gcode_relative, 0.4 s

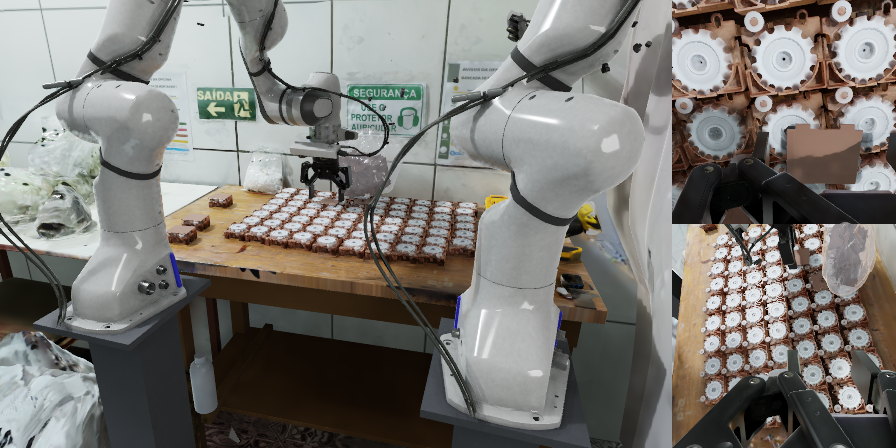R 603 -253 331, -13 70 -70, 97 -8 -25, 45. L 552 149 46, 0 0 -100, 10 99 0, 89. Camera -654 -278 450, 89 29 -35, 31 -95 0

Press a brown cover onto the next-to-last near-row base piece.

T1 G91 G1 X0.0 Y0.0 Z0.0 A0.0 B0.0 C0.0 S44.9
T2 G91 G1 X0.4 Y0.0 Z0.2 A0.0 B0.0 C0.0 S88.4
